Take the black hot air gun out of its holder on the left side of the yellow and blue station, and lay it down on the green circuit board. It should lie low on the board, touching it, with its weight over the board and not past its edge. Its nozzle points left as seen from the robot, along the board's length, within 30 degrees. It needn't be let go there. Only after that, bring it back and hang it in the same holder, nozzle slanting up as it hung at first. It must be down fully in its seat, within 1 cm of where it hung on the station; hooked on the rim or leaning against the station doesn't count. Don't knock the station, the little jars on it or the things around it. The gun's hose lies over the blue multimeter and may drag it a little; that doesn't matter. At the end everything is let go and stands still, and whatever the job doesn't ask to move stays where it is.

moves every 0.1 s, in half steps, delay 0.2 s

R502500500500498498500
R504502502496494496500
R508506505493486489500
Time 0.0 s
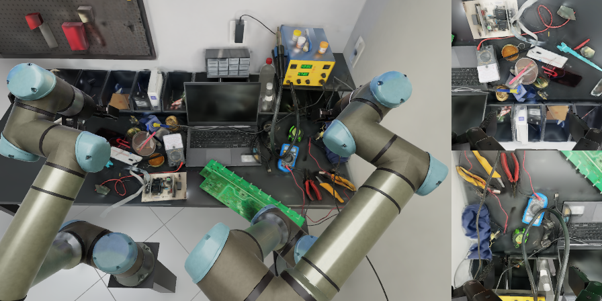C557 R584660383500589547400499501088 L400658386500588547400499503087

R514508507487478483500
R517510511484468477500
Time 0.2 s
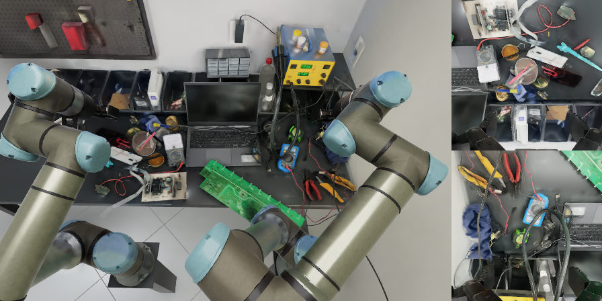C557 R585660384500589546400500499088 L400658386500588547400499503087

R523510516480460470500
R524514522478454466500
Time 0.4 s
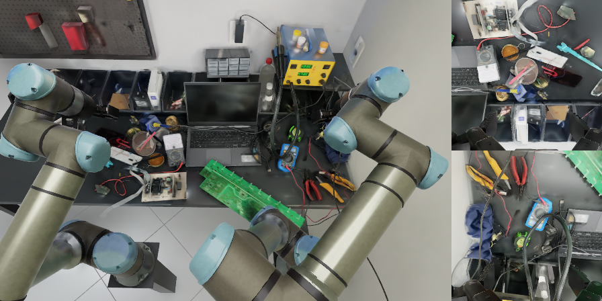C557 R586661384502591542401506491088 L400658386500588547400499503087

R528514528475448464500
R527514536471442462500
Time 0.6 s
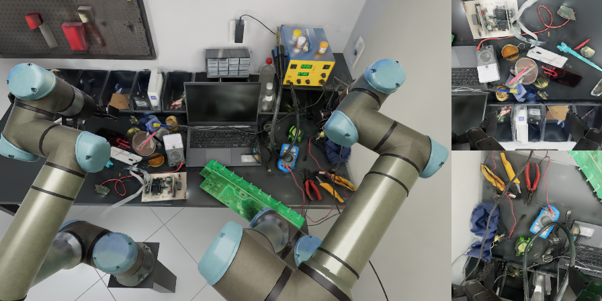C557 R588662386505593536403514478088 L400658386500588547400499503087

R527512546467436458500
R524510554465432453500
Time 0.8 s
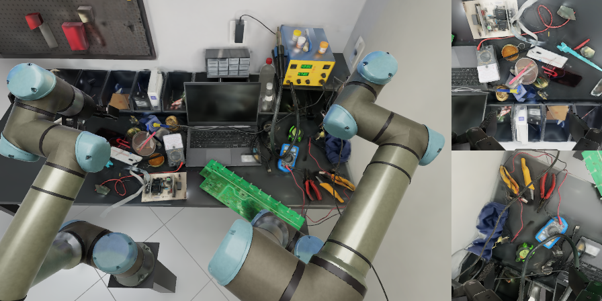C557 R590664388510595530410522461088 L400658386500588547400499503087

R519508564463428453500
R515506573461426453500
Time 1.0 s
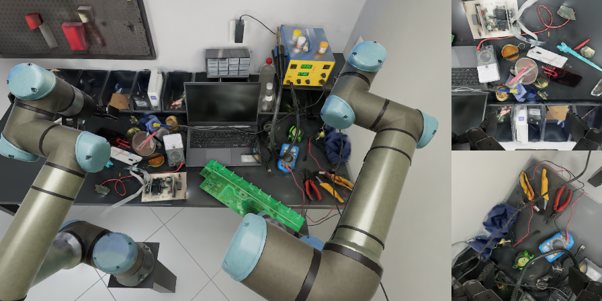C557 R593665392518596523424528442088 L400658386500588547400499503087

R506506585457424451500
R495504592456424449500
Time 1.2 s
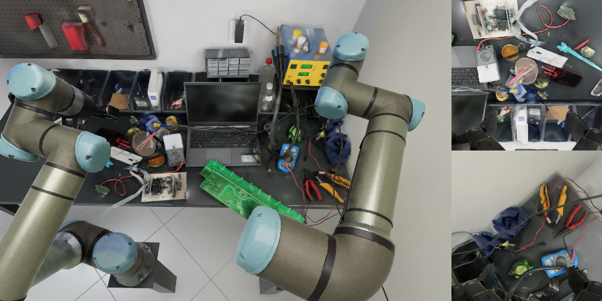C557 R595666398528595516444530423088 L400658386500588547400499503087

R481500599454424449500
R469498602454424449500
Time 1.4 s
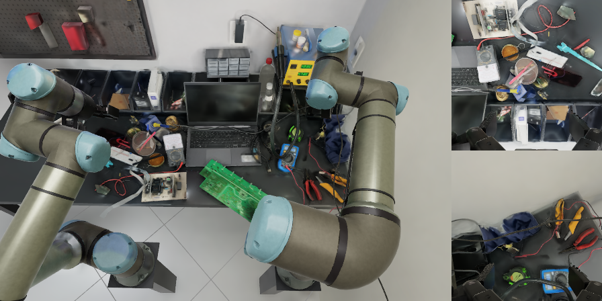C557 R595667405539591512468525409088 L400658386500588547400499503087

R454496607454426449500
R440496606454430449500
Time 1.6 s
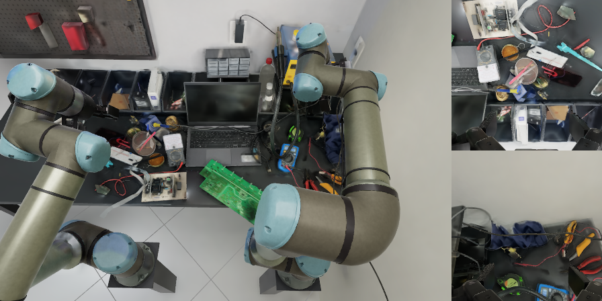C557 R593667414551586510494514401088 L400658386500588547400499503087

R426494603456436449500
R417494598456440449500
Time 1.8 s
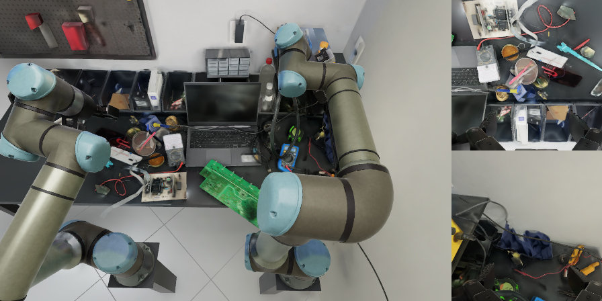C557 R589666424562578511519499402088 L400658386500588547400499503087

R407492590457444451500
R402492583459448453500
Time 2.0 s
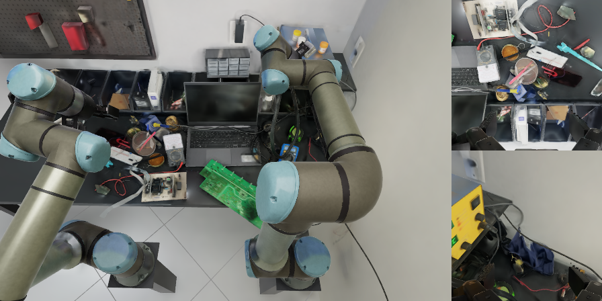C557 R583666433571569514536481409088 L400658386500588547400499503087

R399494571465454455500
R399496563469460458500
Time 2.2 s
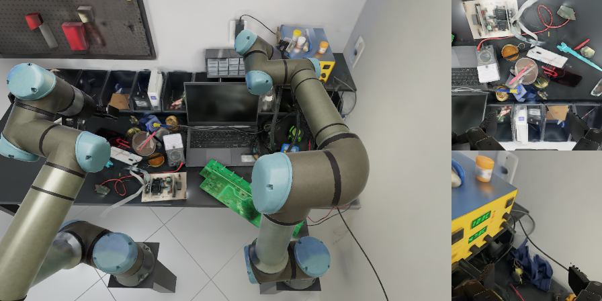C557 R574665441579559518547462420088 L400658386500588547400499503087

R404496551473468462500
R415496542476474466500
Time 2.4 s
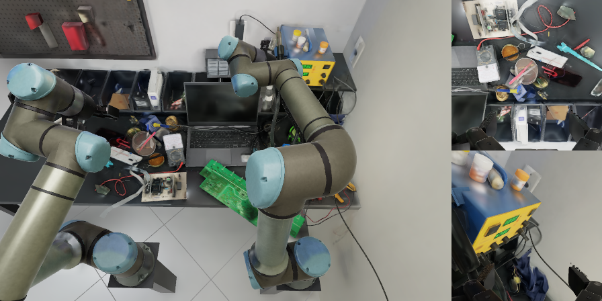C557 R565665447583550524551447432088 L400658386500588547400499503087

R430498529482480473500
R446498520487484481500
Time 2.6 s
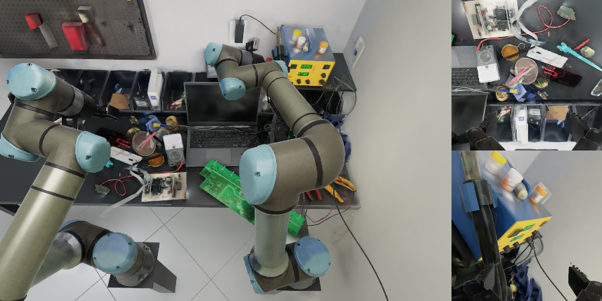C557 R557664452586542528550436442088 L400658386500588547400499503087

R465498512493490489500
R483498507496496496500
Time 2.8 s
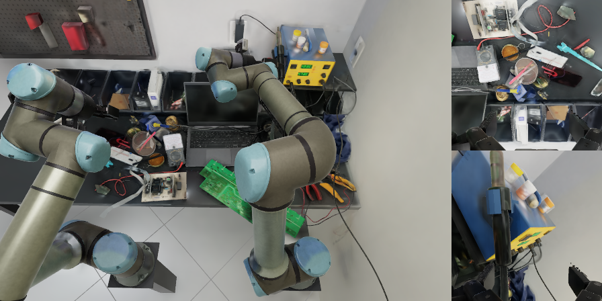C557 R551664454588537531548429449088 L400658386500588547400499503087

R496500502
hold
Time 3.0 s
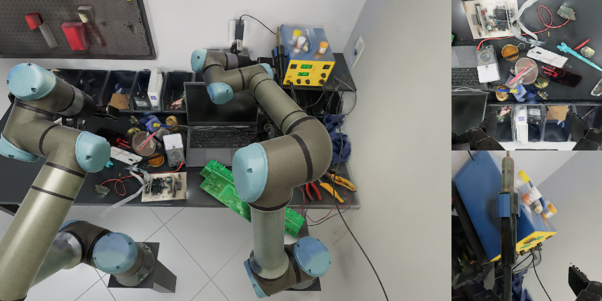C557 R548664455588535533547426452088 L400658386500588547400499503087

hold
hold
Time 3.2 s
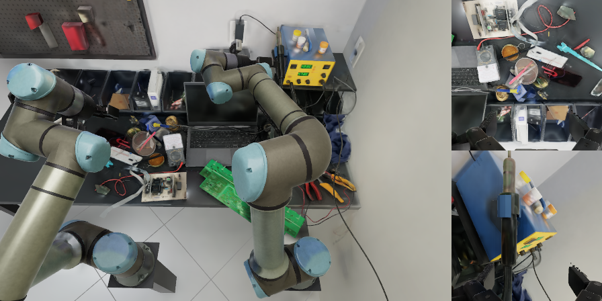C557 R548664455588535533547426452088 L400658386500588547400499503087

R505506508
R522526526
R547550545
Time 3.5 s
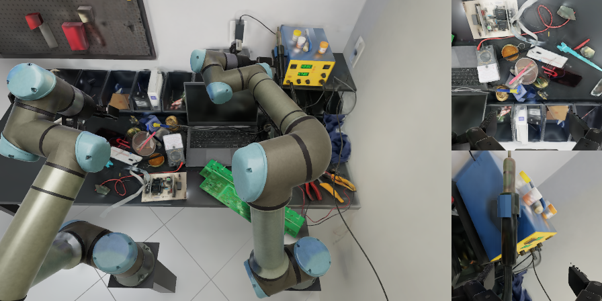C557 R548664455588535533547426452088 L400658386500588547400499503087

R566568557
R574572557500500502500
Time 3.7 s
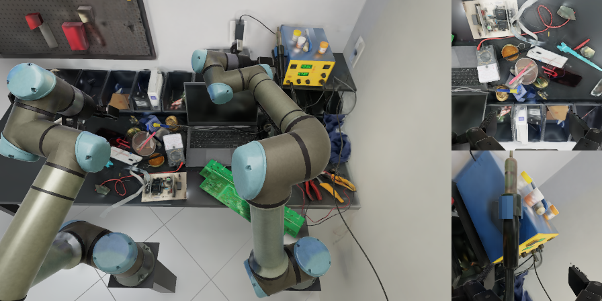C557 R550666458588535533547426452088 L400658386500588547400499503087

R569564549
R550546532
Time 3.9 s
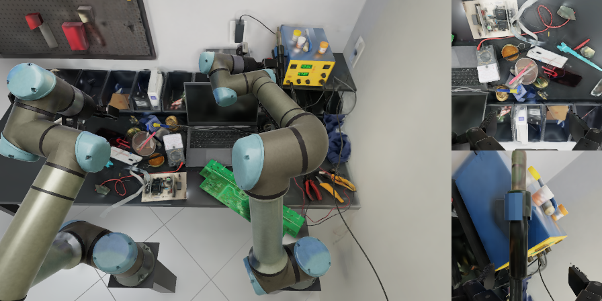C557 R556672463588535533547426452088 L400658386500588547400499503087

R525524514
R508508503
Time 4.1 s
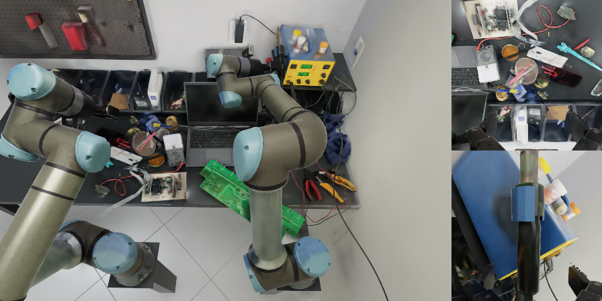C557 R562678467588535533548427452088 L400658386500588547400499503087

hold
hold
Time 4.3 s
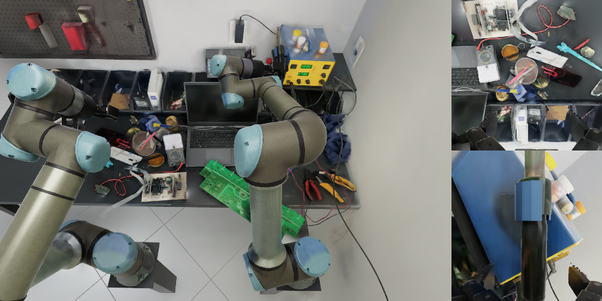C557 R564680468588535533548427452088 L400658386500588547400499503087

hold
R500500500500502500460
R500498498500502500460
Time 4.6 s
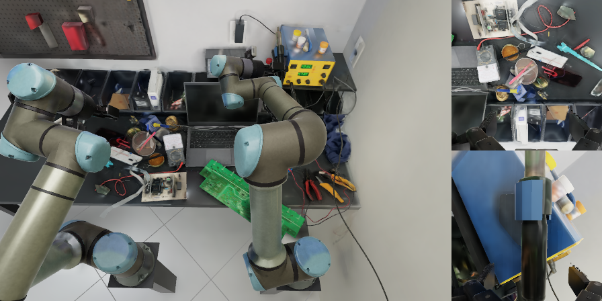C557 R564680468588535533548427452088 L400658386500588547400499503087

R500498498500502500460
R500498498500500500460
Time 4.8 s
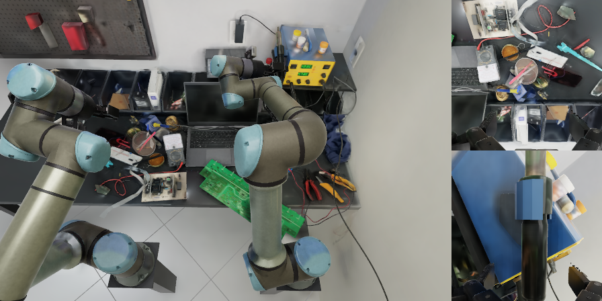C557 R564680468588535533548427452080 L400658386500588547400499503087

R498498498500500500460
R498496500500500500460
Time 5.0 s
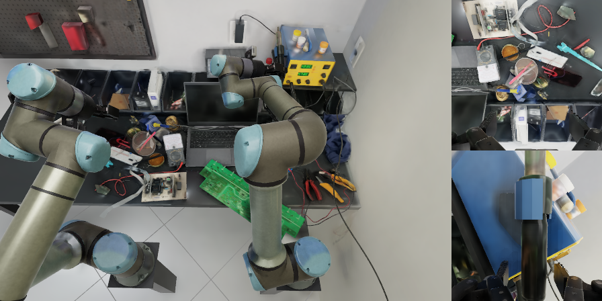C557 R564680468588536532547427452052 L400658386500588547400499503087

R498496500500500500462
R500496500500500500472
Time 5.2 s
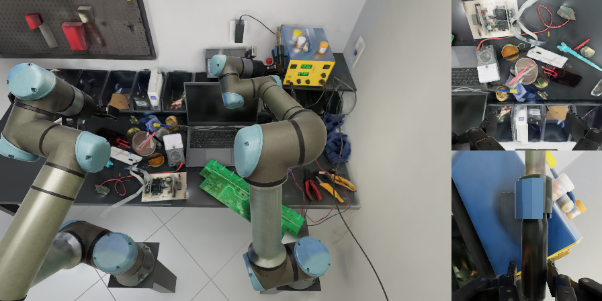C557 R564680468588536532547426452033 L400658386500588547400499503087

R500496500500500500472
R500496500500500500472
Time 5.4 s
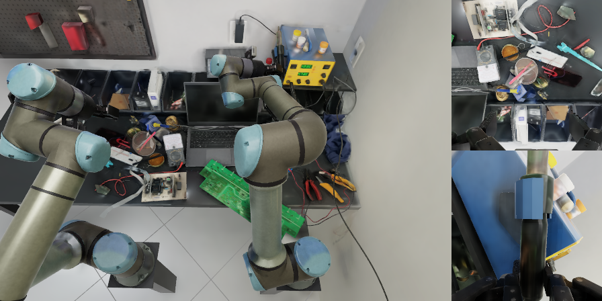C557 R564680468588536532547426452028 L400658386500588547400499503087

hold
hold
hold
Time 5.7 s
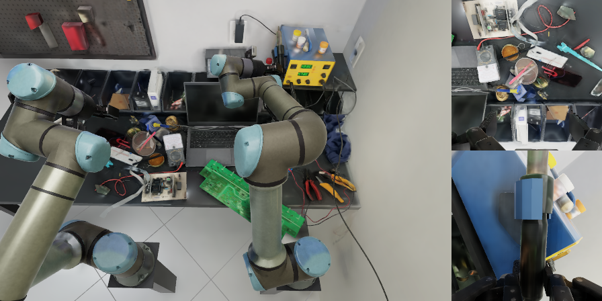C557 R564680468588536532547426452028 L400658386500588547400499503087

R500496504496500500490
R499492508492500499490
R499486518494500500490
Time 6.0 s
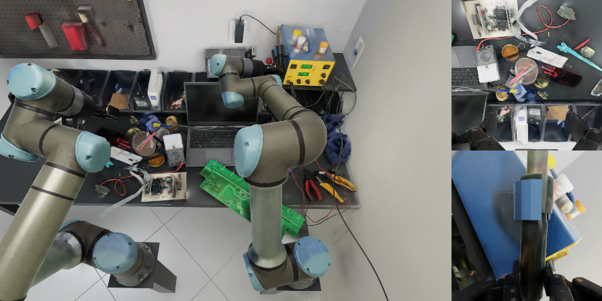C557 R564679468588536532547426452028 L400658386500588547400499503087

R500484526
R500484530
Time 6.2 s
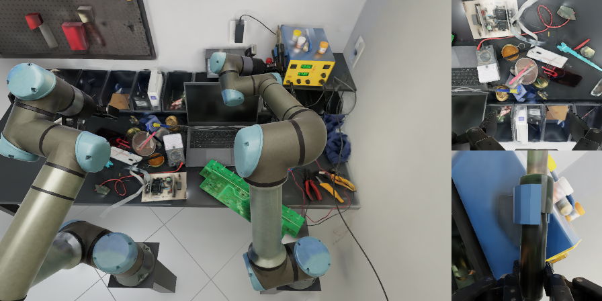C557 R564678469588536531547425454028 L400658386500588547400499503087

R500484528
R500488522
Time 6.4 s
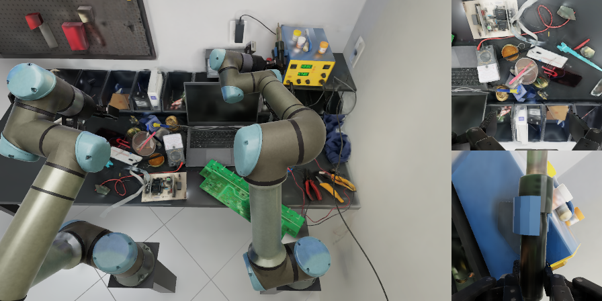C557 R563676471588536531547425454028 L400658386500588547400499503087

R501492518
R503494508
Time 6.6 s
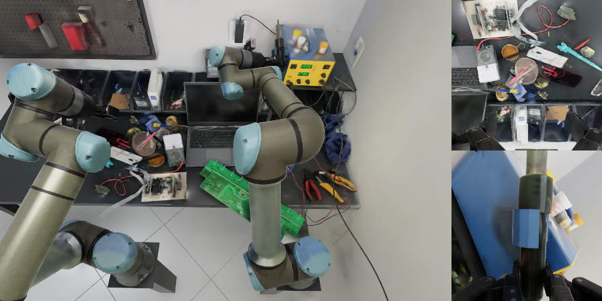C557 R563674473588536531547425454028 L400658386500588547400499503087

R504492502
R505484490
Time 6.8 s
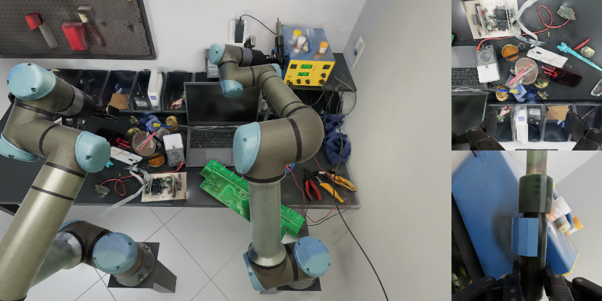C557 R563673475588536531547425454028 L400658386500588547400499503087

R503476482
R504468472
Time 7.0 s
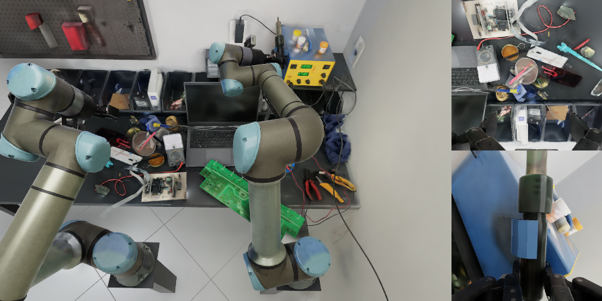C557 R563673475588536531547425454028 L400658386500588547400499503087

R504468470
R492462465498486500490
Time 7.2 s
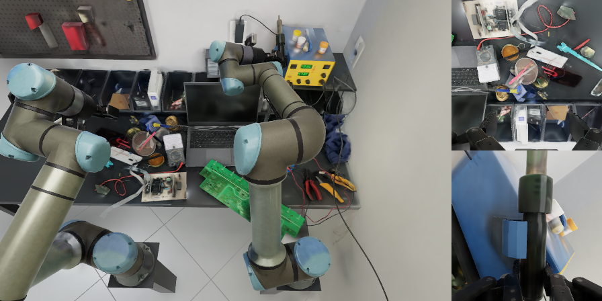C557 R564670473588536531547425454028 L400658386500588547400499503087

R479460462498470500490
R476472470498470500490
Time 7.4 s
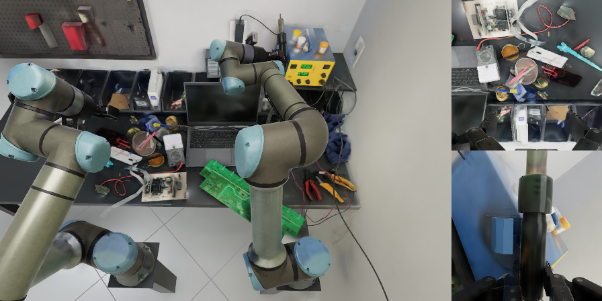C557 R564667470588536531548425454028 L400658386500588547400499503087

R483484483500482500490
R491496491500492500490
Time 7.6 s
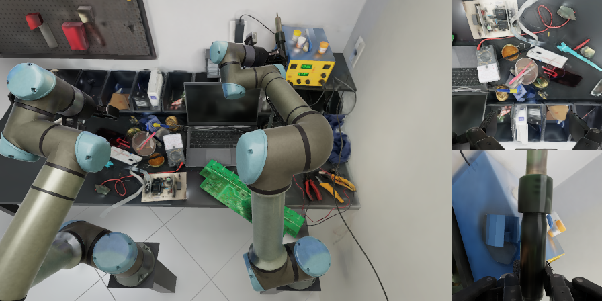C557 R562663467584537540552425460028 L400658386500588547400499503087

R491498491500492500490
R491498491500494500490
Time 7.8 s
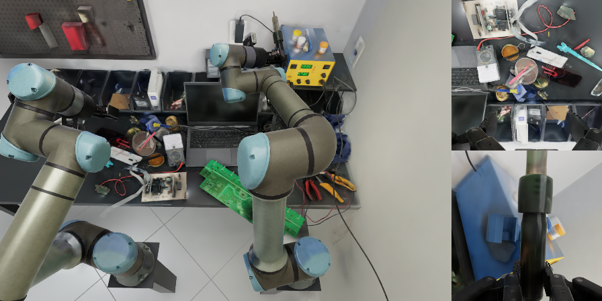C557 R561662466582537543554425462028 L400658386500588547400499503087

R492498493500494500490
R492498495
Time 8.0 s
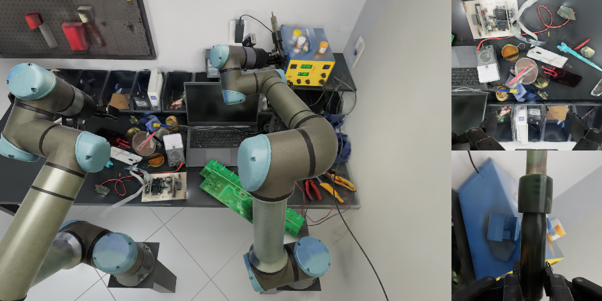C557 R560661465581537545555425463028 L400658386500588547400499503087

R494498496500494500490
R494500496
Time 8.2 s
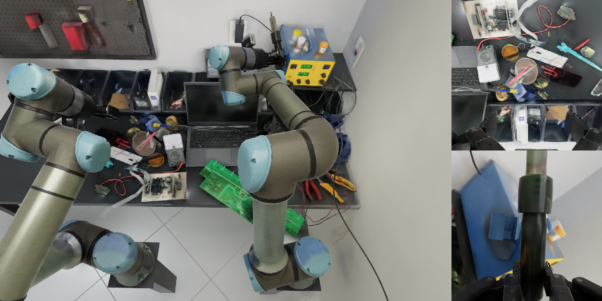C557 R559661464580537547555425464028 L400658386500588547400499503087

R496498496500496500490
R496500496500496500490
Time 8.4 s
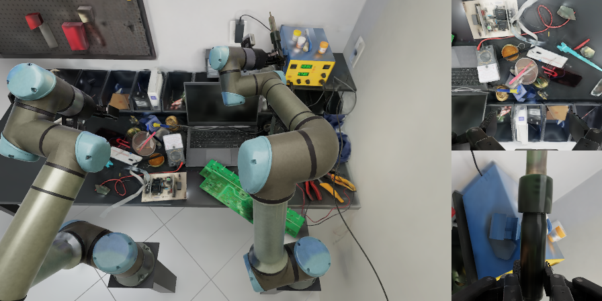C557 R559661464580537548556425465028 L400658386500588547400499503087

R496500496
R494500496
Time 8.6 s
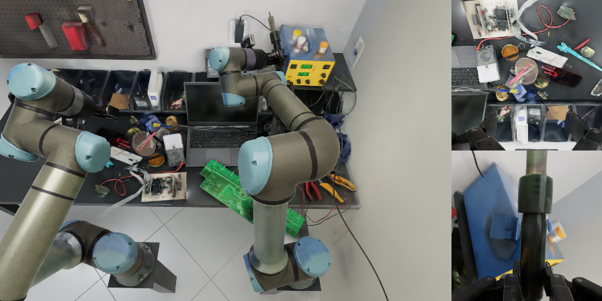C557 R558661464579537549556425465028 L400658386500588547400499503087

R494498498498498500490
R496500496498496500490
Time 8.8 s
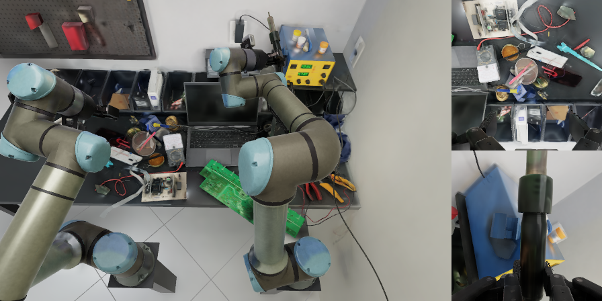C557 R558660463579536550557425466028 L400658386500588547400499503087

R496498496
R496500496500496500490
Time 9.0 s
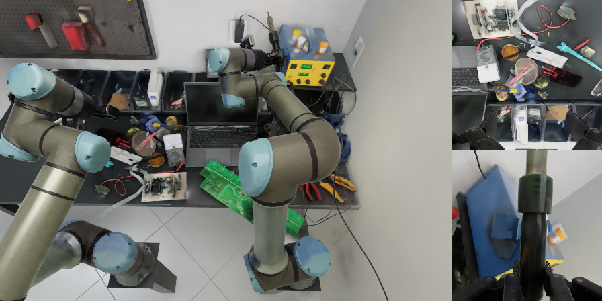C557 R557660463578537550557425466028 L400658386500588547400499503087

R496500498
R496500496500496500490
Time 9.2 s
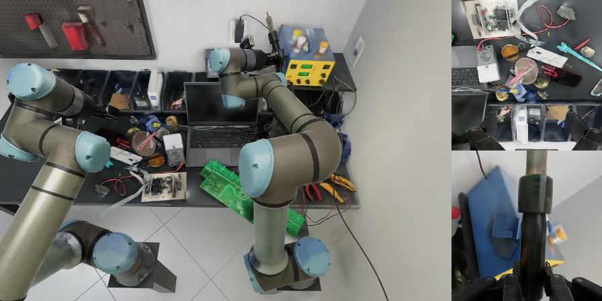C557 R557660463578537551557425467028 L400658386500588547400499503087

R496500496
hold
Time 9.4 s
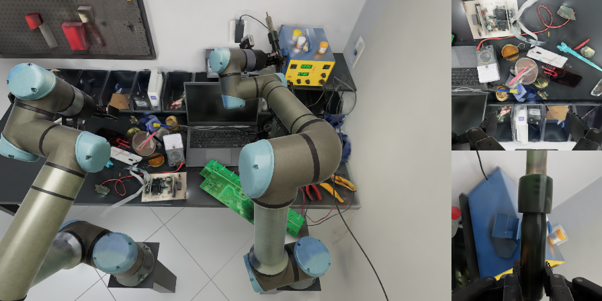C557 R557660463577537552557425468028 L400658386500588547400499503087

hold
hold
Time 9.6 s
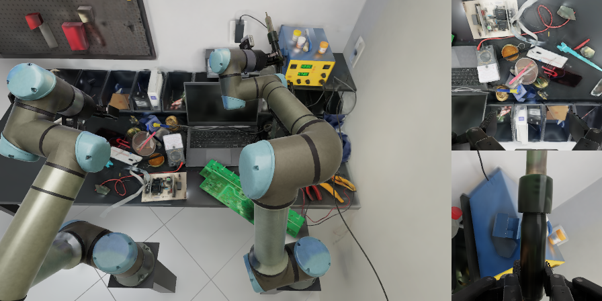C557 R557659462577537552558425468028 L400658386500588547400499503087

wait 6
R502506496496498500490
R509526483484492499490
R519558459466482500490
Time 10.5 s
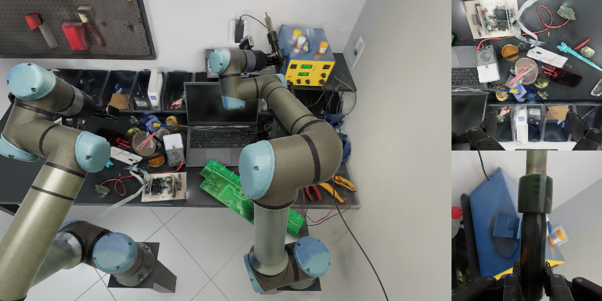C557 R556660462577537552558425469028 L400658386500588547400499503087

R529590430448474500490
R531620400434468503490
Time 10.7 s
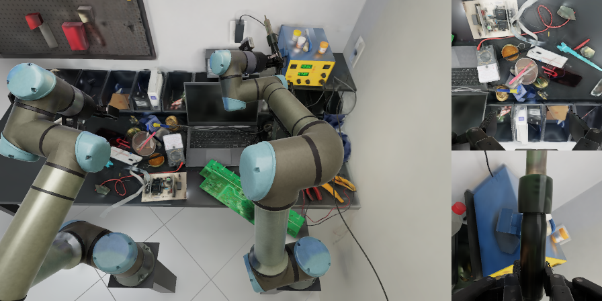C557 R557663460575540553558423475028 L400658386500588547400499503087

R528646366423462507490
R520668331417456514490
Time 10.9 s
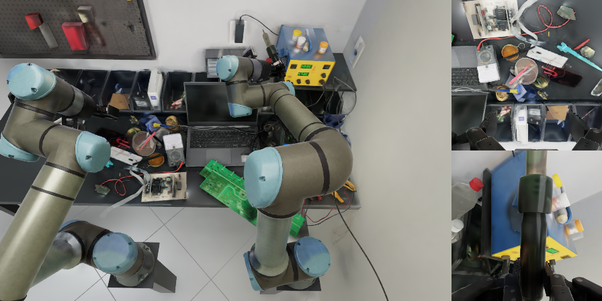C557 R559671454571549551560420493028 L400658386500588547400499503087

R505682298416450520490
R488688275418448526490
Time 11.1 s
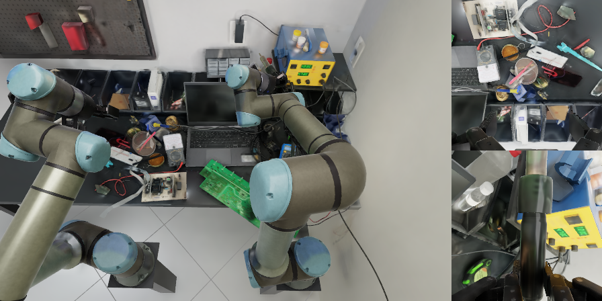C557 R562685441563563546561423520028 L400658386500588547400499503087

R469686257423448533490
R454676254431452537490
